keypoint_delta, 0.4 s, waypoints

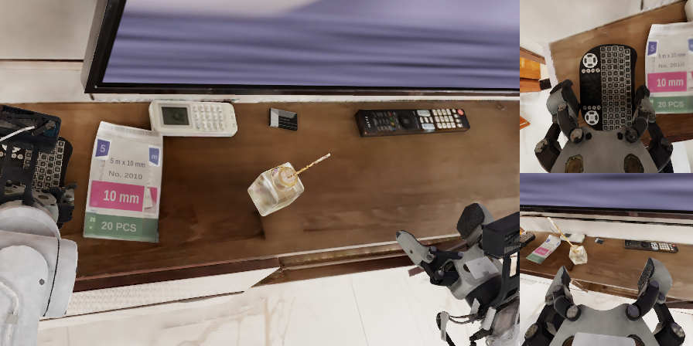R 492 656 291, -40 25 88, 91 1 41, 120. L -34 794 321, -5 73 69, 100 8 0, 100. Camera 835, 31 85 41, 94 -35 0

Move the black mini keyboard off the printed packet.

L496524500460497500540503500
